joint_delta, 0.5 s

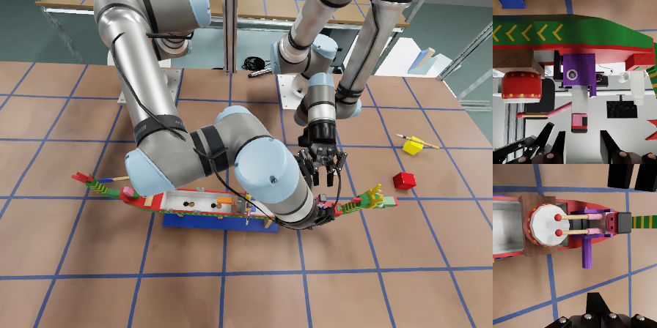R joints 114 -41 47 -112 -65 -149, 696 206 208, 3 49 -87, 5 87 49, 0. L joints -82 -119 -140 63 78 182, 584 264 207, 96 -7 -27, 7 100 -1, 33. Camera 816 17 706, -50 7 -86, 2 100 6

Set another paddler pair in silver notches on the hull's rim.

R511446562516455610500 L500500500500500500501
